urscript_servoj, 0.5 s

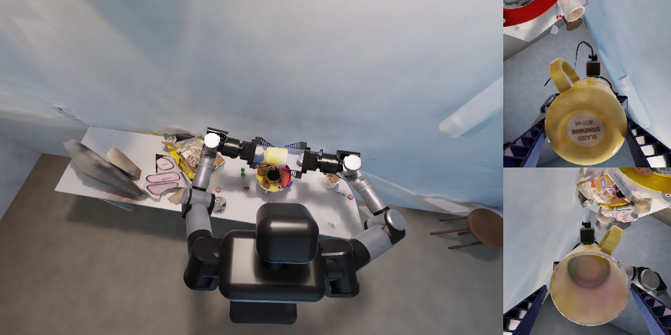R joints -42 -65 30 -91 -147 51 -19, 446 -84 370, 27 94 -23, -87 13 -48, 102. L joints -61 30 -10 -58 111 87 11, 457 -19 365, -8 -96 -26, 87 -19 45, 84. Camera -1 53 1270, 40 2 -92, 2 -100 -1
servoj([-0.7340, -1.1387, 0.5224, -1.5897, -2.5660, 0.8863, -0.3389]) # right
rq_move(3) # right
servoj([-1.0650, 0.5185, -0.1755, -1.0180, 1.9326, 1.5187, 0.1917]) # left
rq_move(47) # left

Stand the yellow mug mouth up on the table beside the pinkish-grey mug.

servoj([-0.7724, -1.1008, 0.5603, -1.5837, -2.5370, 0.8499, -0.3217]) # right
rq_move(1) # right
rq_move(147) # left
